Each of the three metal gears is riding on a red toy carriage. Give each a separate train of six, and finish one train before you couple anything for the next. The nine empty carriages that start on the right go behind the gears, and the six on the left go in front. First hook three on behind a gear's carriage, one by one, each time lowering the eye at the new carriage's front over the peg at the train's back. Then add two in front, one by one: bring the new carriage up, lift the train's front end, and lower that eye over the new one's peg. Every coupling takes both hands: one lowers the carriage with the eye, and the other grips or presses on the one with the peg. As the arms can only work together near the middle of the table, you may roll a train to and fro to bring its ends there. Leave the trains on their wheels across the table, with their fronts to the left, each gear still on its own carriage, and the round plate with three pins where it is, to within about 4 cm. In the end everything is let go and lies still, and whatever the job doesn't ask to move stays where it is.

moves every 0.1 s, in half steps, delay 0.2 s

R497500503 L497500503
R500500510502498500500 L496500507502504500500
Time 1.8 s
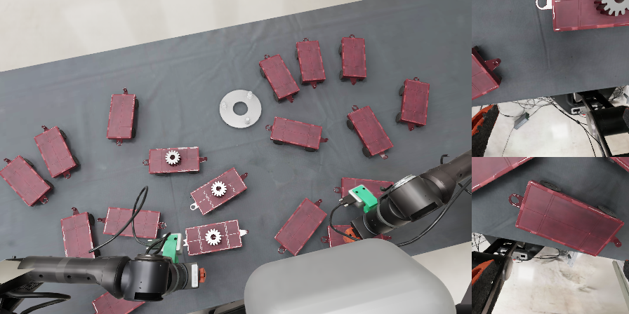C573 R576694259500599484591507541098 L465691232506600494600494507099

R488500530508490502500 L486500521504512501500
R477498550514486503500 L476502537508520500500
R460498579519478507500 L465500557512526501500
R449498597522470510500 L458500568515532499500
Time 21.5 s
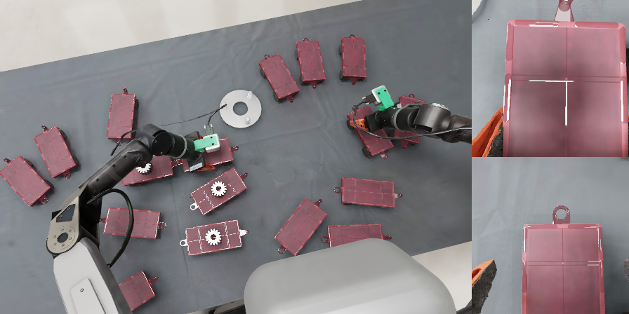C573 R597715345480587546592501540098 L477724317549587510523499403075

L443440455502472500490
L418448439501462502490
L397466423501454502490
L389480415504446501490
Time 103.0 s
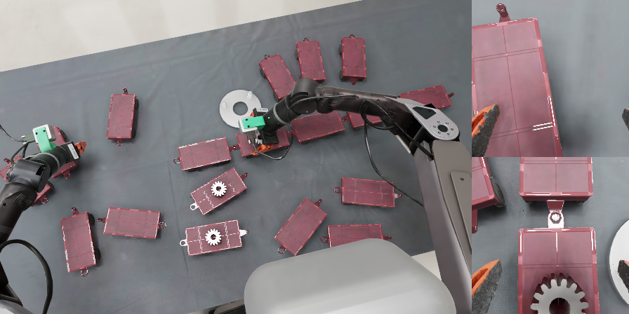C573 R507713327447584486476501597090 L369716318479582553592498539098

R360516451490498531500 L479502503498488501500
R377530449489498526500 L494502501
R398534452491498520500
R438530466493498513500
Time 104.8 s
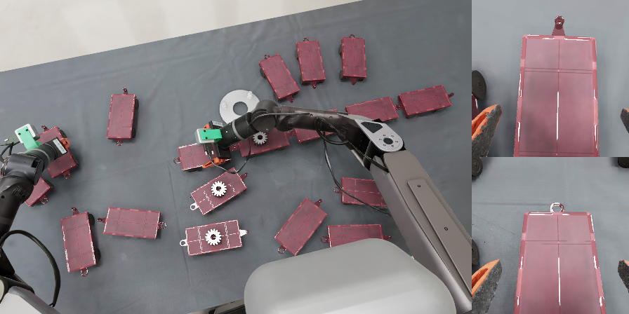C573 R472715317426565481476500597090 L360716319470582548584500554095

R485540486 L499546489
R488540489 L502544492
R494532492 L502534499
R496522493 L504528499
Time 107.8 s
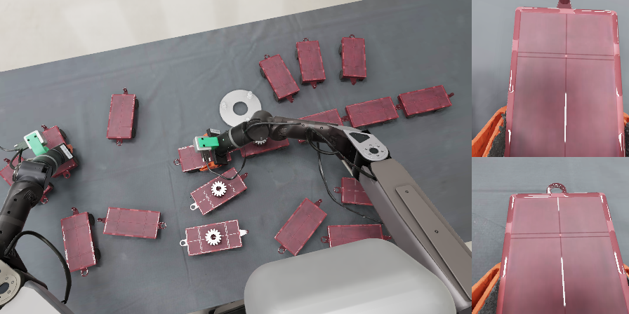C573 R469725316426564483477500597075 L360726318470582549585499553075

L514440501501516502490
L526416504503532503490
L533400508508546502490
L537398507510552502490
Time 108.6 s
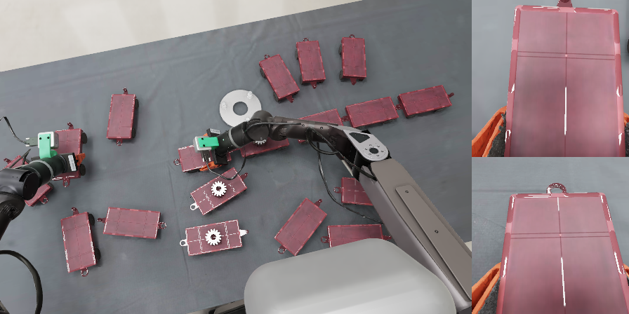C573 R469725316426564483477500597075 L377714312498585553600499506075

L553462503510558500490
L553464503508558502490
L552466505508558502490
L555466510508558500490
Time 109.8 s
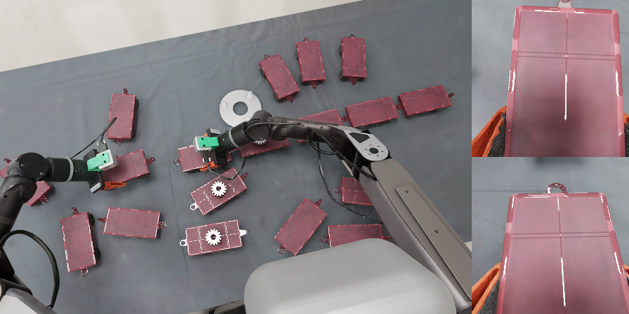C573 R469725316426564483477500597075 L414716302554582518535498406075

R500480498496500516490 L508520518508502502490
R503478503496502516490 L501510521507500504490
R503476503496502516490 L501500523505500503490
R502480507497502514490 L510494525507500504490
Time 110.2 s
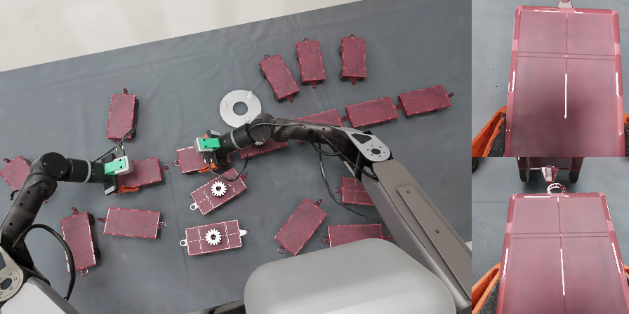C573 R468723314421558480476500597075 L421725300557581511524496403075

R502484507498502510490 L517492525507502504490
R502492507 L519492521505502503490
R501494506502502499490 L520492519
R500496508 L516492518505502503490
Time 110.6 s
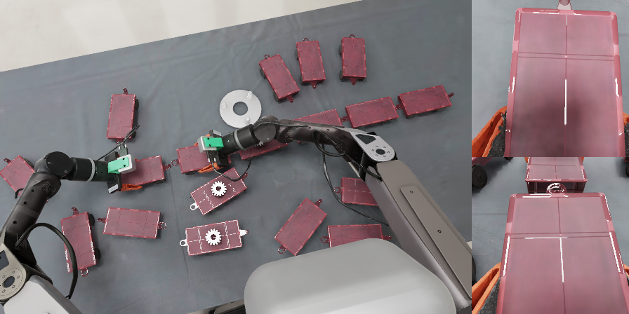C573 R469721313417551479476501597075 L423726302557581513525498403075

R498496508503500497490 L513492515505502503490
R498494508 L504492516
R498492508 L499492512
R498490508 L497492514
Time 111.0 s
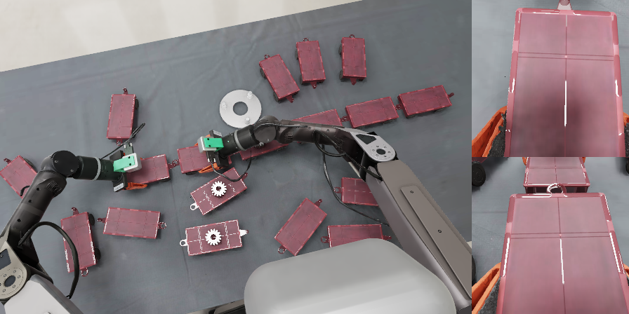C573 R469722313417553480477502597075 L427726303557581513525498403075

R498490508 L495492513
R498492508 L495492513
R499494506 L495492513
R499494504 L495492511
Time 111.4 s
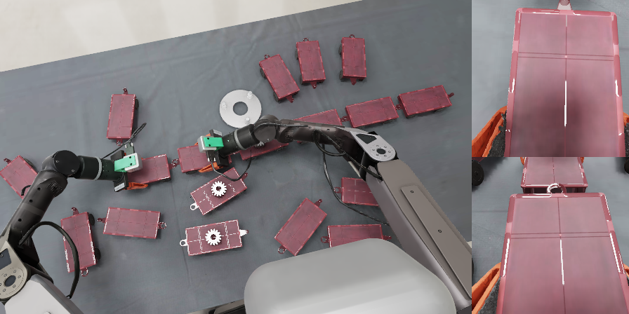C573 R469722314417553480478501597075 L427726303557581513524498403075

R500496502 L498492510
R500498502 L496492509
L497494505
L499496504
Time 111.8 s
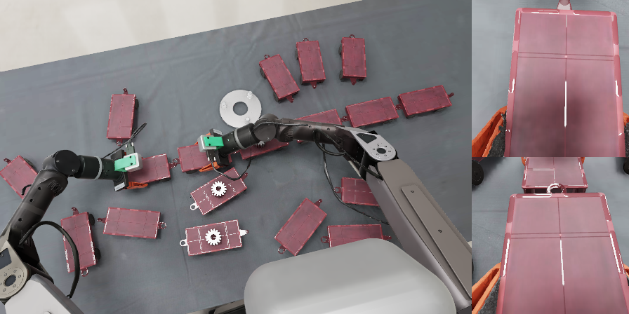C573 R469721314418553480477501597075 L427726304556582513524499403075

L499496504
L500496502
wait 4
R500502500500500502490
R500504500499500504490 L502500500
R500506500 L504500499
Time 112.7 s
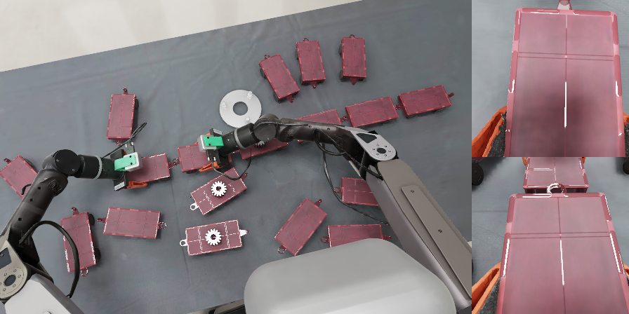C573 R469721314418553480477501597075 L427726304556582513524500403075

R500510500500500498490 L506500499
R500512498502500492490 L504500499
R497514495502500490490
R497510495502498492490
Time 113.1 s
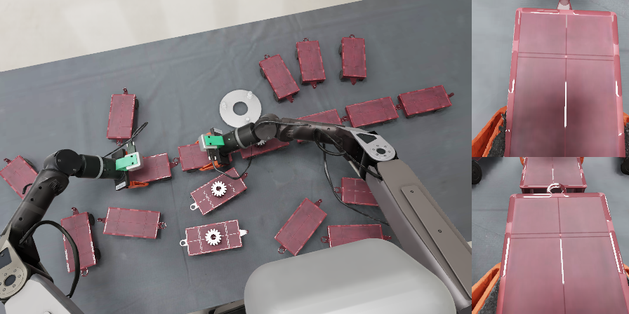C573 R469722315418553481478500597075 L428725304556582513524500403075

R498506493502498492490
R499508496502500492490
R497508495502498492490
R498508493499498494490
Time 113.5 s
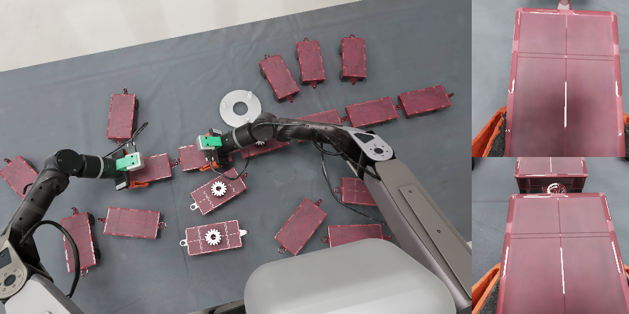C573 R469724316421559482478500598075 L428726304556582513524500403075

R498506491
R500506492
R500506492
R502506492
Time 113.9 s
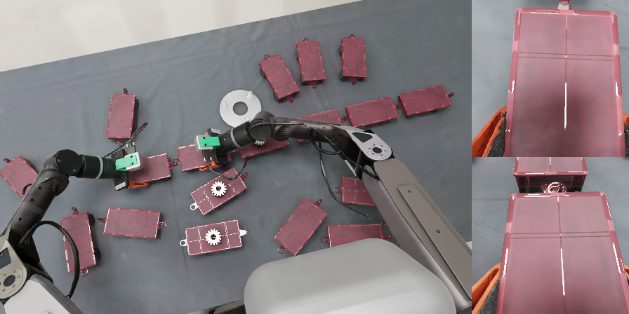C573 R469724316423561483478500598075 L427726304555582513524500403075

R500506492
R501506494
R501506494
R499504496
R500502498
R499502496
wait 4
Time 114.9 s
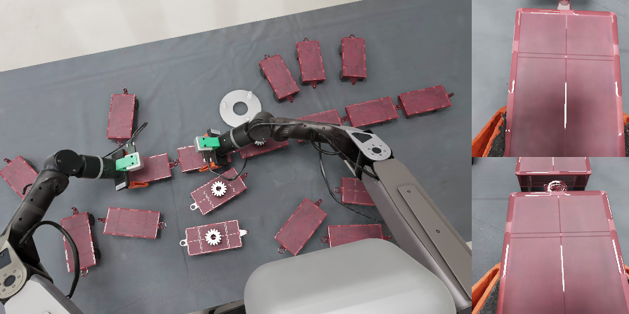C573 R469724315423561482477500597075 L428726304556582513524499403075

R501498504 L496502499
hold
hold
hold
hold
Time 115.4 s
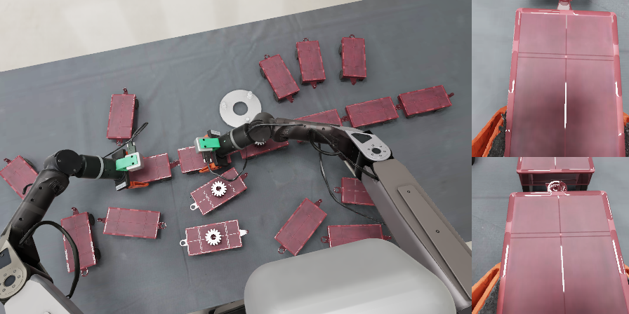C573 R469724314423561481477501597075 L428725304556582513524500403075

R501504502500500498490 L500502500
R500510500501500494490 L501502502
R500512502503500495490 L501504502
R500512502 L500506500
R501510502 L502504499
R504510501 L502504499
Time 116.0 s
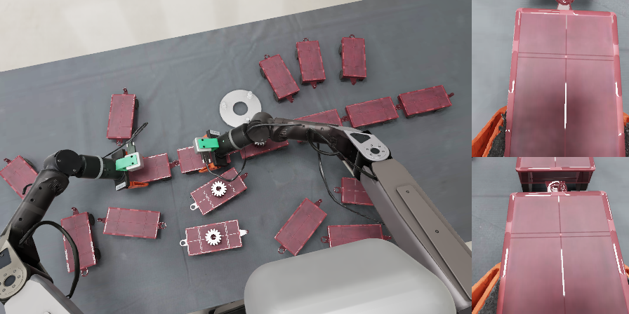C573 R469725315424563482477500597075 L428726304556582514524500403075

R504508499500500498518 L502504499498500500525
R504508501500500498518 L500504498498500500524
R502496499500500498513 L502494500500500500517
R502484499 L502482499
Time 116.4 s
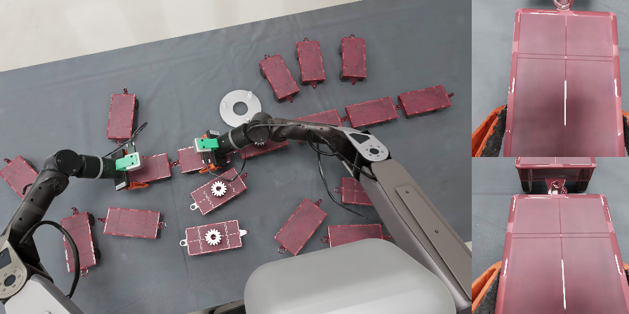C573 R469725315425563482477500597079 L427726304556582514524500403081

R500462498 L503462497
R502444507 L499450494
R505432512 L514442477
R505428512 L530440460500502502500
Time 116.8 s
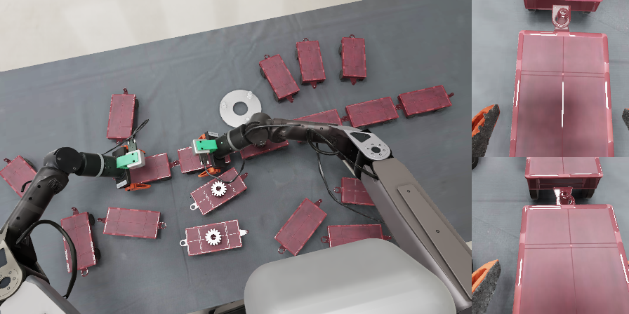C573 R468722313425564481477501597092 L430721305556581514524500403098

R521434499502496499507 L551446445499504504492
R536440486505492495507 L563454435501504504492
R569460461506486491500 L574472428501504504495
R592474442507480489500 L574486426499504504500
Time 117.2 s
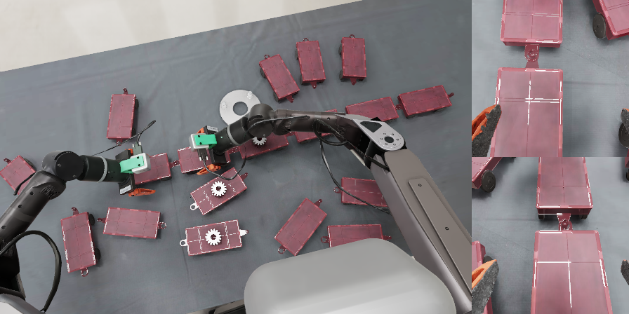C573 R469710311426564480474501597096 L439709297555583512523499403093

R617490428506476485500 L576496426499504504500
R627500420506474483500 L578500427501504504500
R630500417508472485500 L581504423500506502500
R630502417508474485500 L581504423500506502500
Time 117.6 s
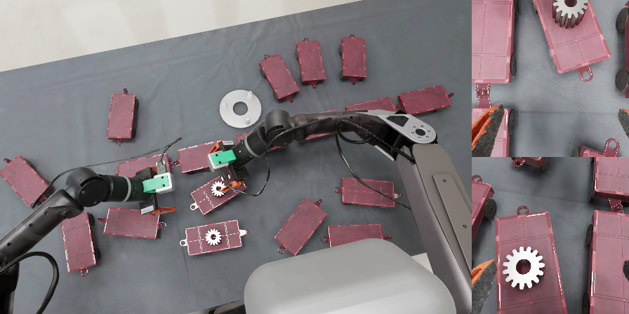C573 R483705298434570472461500592098 L453705285553584511522499402090

R630508417510474486500 L582508427499506504500
R631516413510472486500 L584512426499506504500
R627526410510474486500 L579522431500506502500
R625532411510474486500 L575528436500506502500
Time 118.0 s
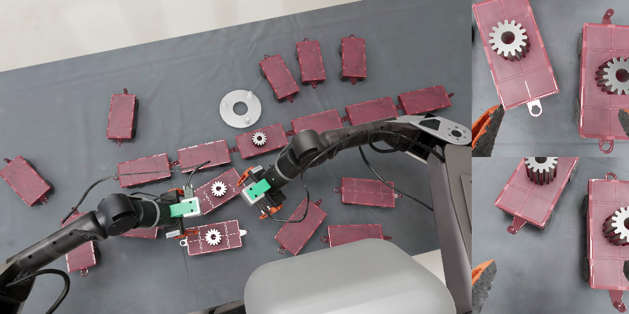C573 R510706277451579464440499580098 L471706269550586511520500402090

R606536423507478487500 L555532454
R588538437504484491500 L541530467500506500500
R555530462501490494500 L518526484
R532522479 L506520491
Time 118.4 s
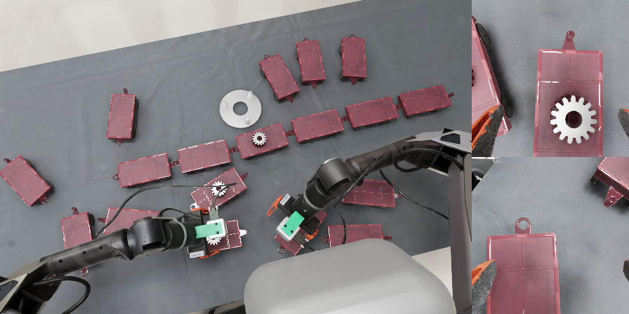C573 R530711262463585462427499568098 L483710259550586510518500402090

R514512493 L500512498
R509506498 L500506498
R504502499 L500504500
L500504500
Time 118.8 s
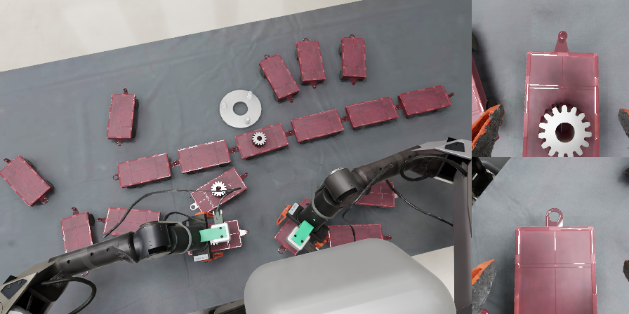C573 R537715257467586461424500565098 L485714257550586509517500401090

L500504500
L500504500
L499504498
hold
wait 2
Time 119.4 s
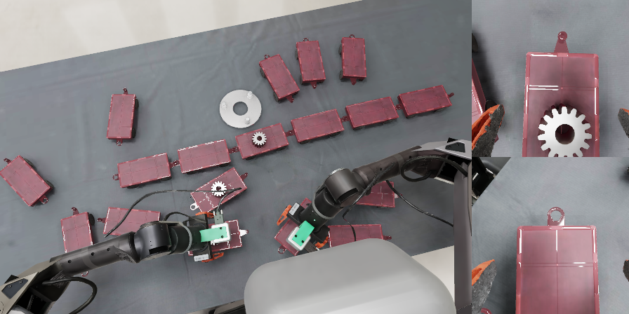C573 R537715257467586461424500565098 L485714257550586509517500401090

hold
L500504500
R500502500 L500506500
R502510499 L498516500
R502520499 L498526500
R503530497 L499534498
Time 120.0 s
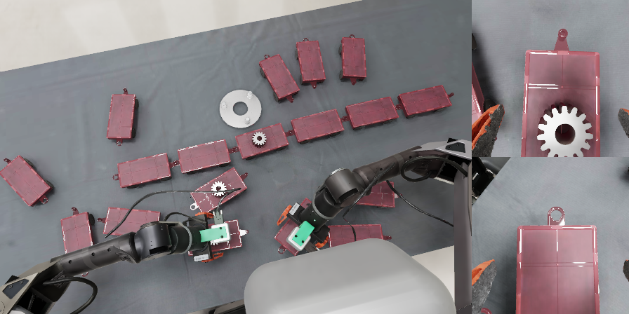C573 R537715257467586461424500565098 L485715257550586509517500402090

R503538497 L500538498
R503540497 L502538499
R501538496 L504536499
R499530496500502500494 L504526501
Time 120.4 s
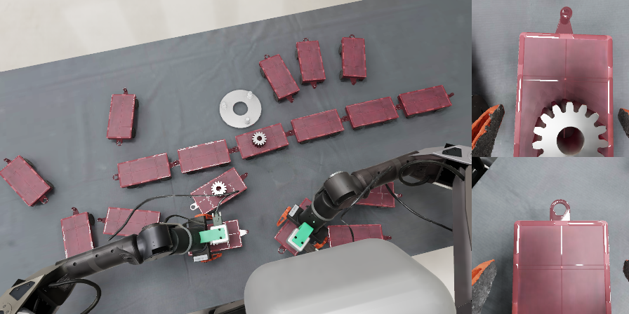C573 R538721257467586462424500565098 L483723256549587509518500402090

R499522496500502500494 L504518501
R499512498498500500485 L503506503500500500490
R496504499498500500487 L506502501500500500490
R496500501500500500474 L506498501500500498475
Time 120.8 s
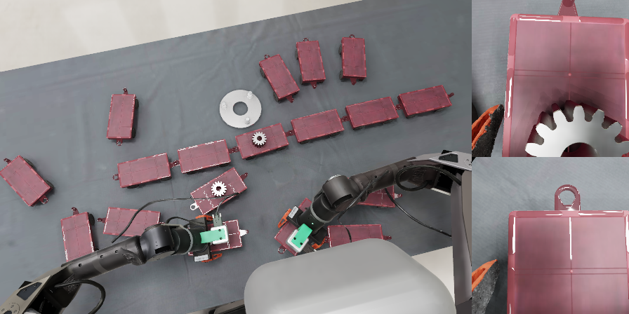C573 R539726257467587462424500565090 L483728256549587508518500402088

R496500499500500502480 L504498501500500498480
R496500499500500502487 L502498500500500500487
R496500499500500500488 L500500500500500500487
R496500499500500500488 L502498500500500498487
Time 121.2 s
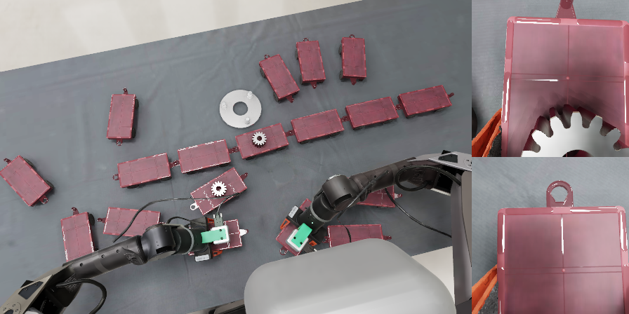C573 R539727257468587462424500565075 L484728256549587508517500402075

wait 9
R500490500 L500494500
R500482500 L500488500
R490468498500506502490 L487484485500498500490
R480454497501510502490 L474476471
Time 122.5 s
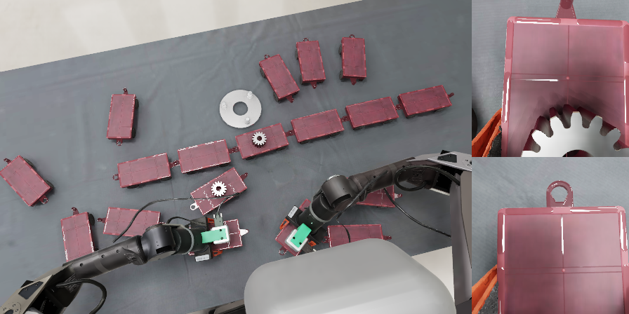C573 R538726257468587462424500566075 L484728256549587509517500402075

R461454492502518500490 L449480448500494502490
R441456488503524503490 L432486432500490502490
R421470476503530505490 L428500426500490502490
R411482470503536503490 L432508432500492502490
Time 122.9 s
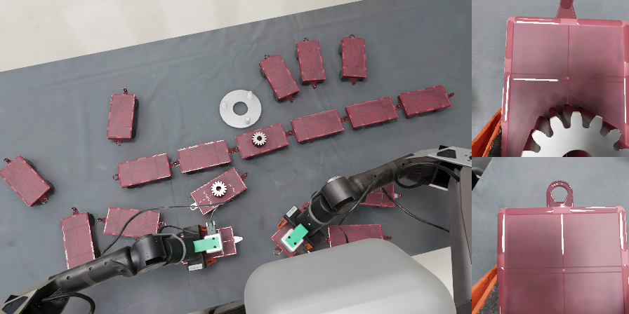C573 R535720256465586464432503574075 L480725251549586509519499402075

R406492464501536502490 L455512456
R404492456499534504490 L475512477
R412494458499530504490 L493510494
R421494462501526504490 L499508498
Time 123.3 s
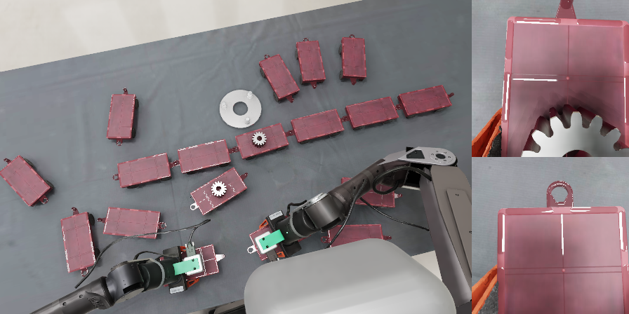C573 R520717254457587479457501590075 L468726238548587511525498403075

R444500470499514504490
R461504476
R480510489
R491514496
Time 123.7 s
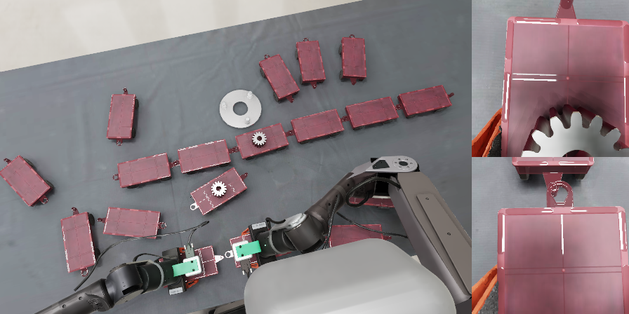C573 R505717248452587488476500597075 L467728237548587511525499403075

R497514497
R499510498
R499504498
hold
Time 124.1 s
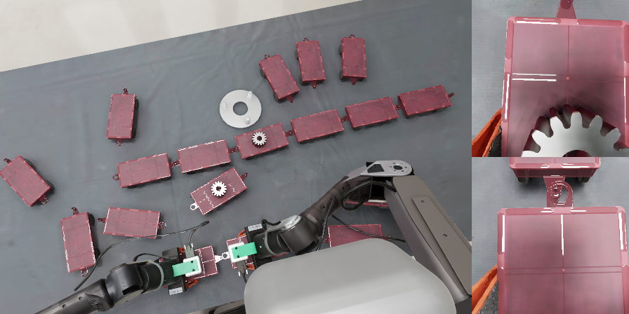C573 R503720247452587488476501597075 L467728237548587511525499403075

hold
hold
hold
hold
hold
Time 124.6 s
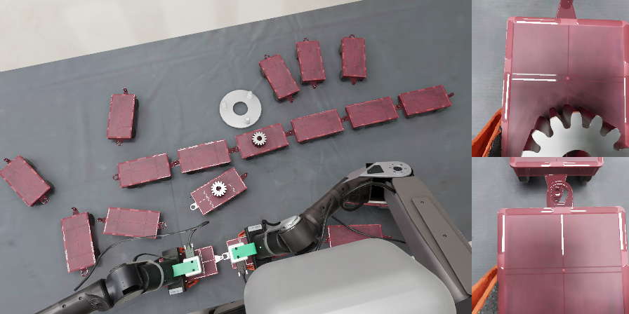C573 R503721247452587487476501597075 L467728237548587511525499403075

R498500500
R496500499
R495500497
R491502496
R491504496
R493504494
R495508495
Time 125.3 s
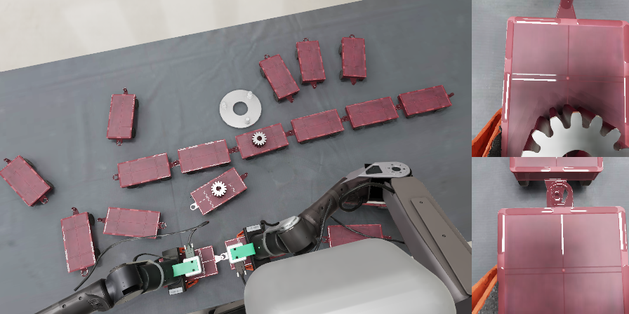C573 R502721247452587487476501597075 L467728237548587511525499403075

R497514497
R499514498
R499512496
R499512496
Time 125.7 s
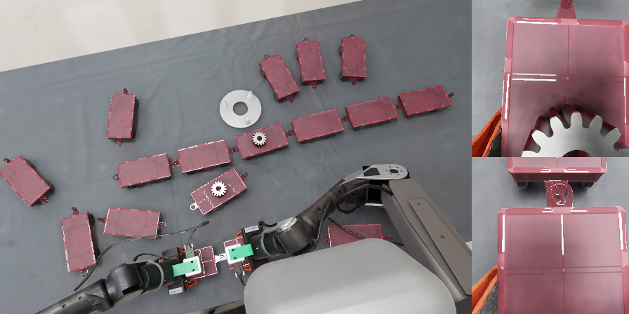C573 R501722247452587488476500597075 L467728237548587511525499403075

R500512498
R500508498
R502504500
hold
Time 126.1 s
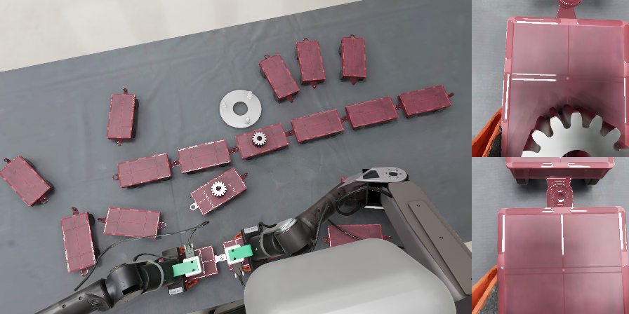C573 R501724246452587487476500597075 L467728237548587511525499403075

hold
R502506500
R502512500
R502512500
R502512499
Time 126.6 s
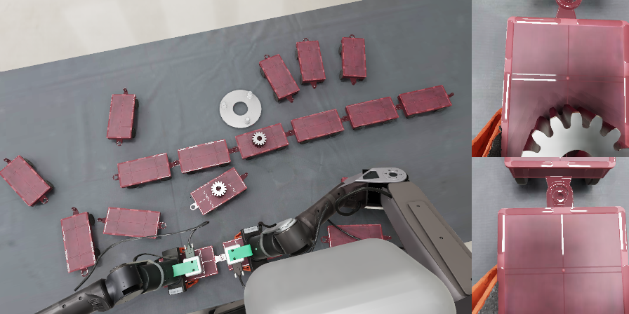C573 R501725246452587488475500597075 L467728237548587511525499403075

R502508500
R502504500
R502500500500500500525 L500500502500500500525
R502500500500500500525 L502498500500500500525
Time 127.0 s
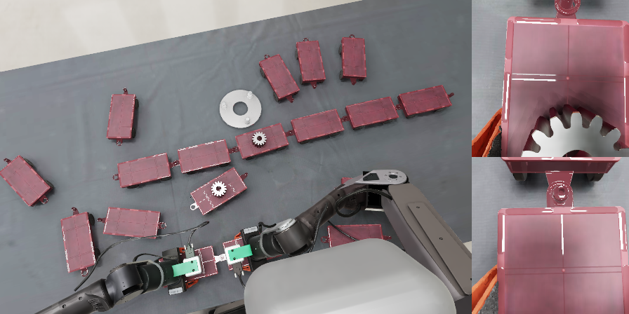C573 R501726246452587487475500597075 L467728237548587511524499403075

R504492501500500498517 L500490500500498500517
R504482501 L500482502
R520466503502502500500 L511468507
R537456509 L521460507
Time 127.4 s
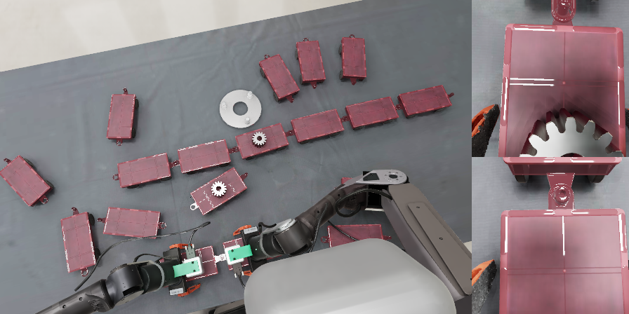C573 R501726246451586487475501597098 L468727237549586512524499403098

R580458518502506499500 L556458516
R615462528503512497500 L585462523
R647480532501516496500 L618474531503506497500
R662496536501516496500 L632486535503508497500
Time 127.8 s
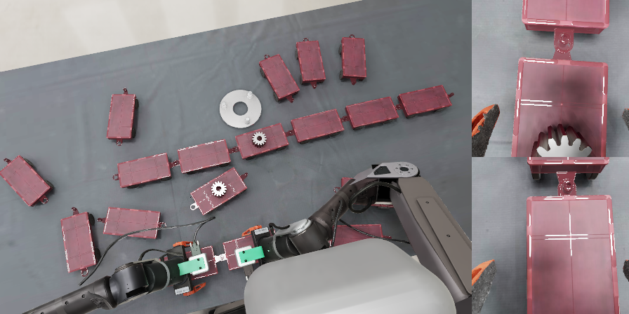C573 R509717245449585487477501597098 L474719239547587512527498404098

R672508536501518494500 L638492534502508499500
R677512533500520492500 L636492534502506499500
R676512529500522492500 L611494527503506497500
R676512531500522492500 L587496522503506497500
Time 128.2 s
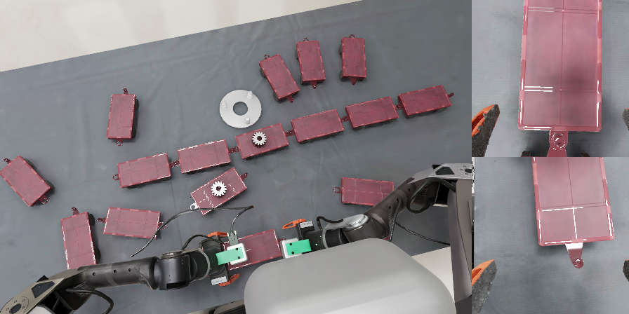C573 R537714250448585491483500599098 L497717245547587511526498404098

R655512524500520492500 L548500516
R635510521499518489500 L525500508
R590508512498512491500 L507500504
R555506510500510492500 L501502504
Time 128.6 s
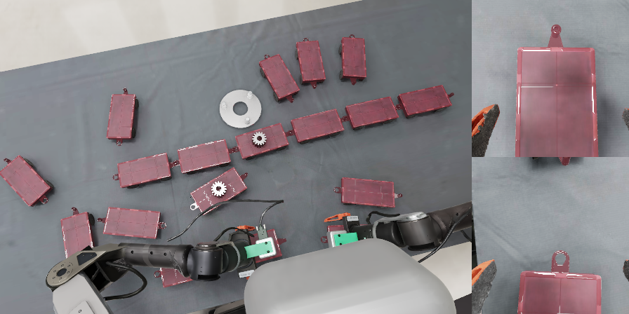C573 R561715254447585496491499600098 L511716248549586511523499403098

R526504504499506496500 L499502506
R510502500 L499502504
R506502499 L499502504
R504502499 L499502504
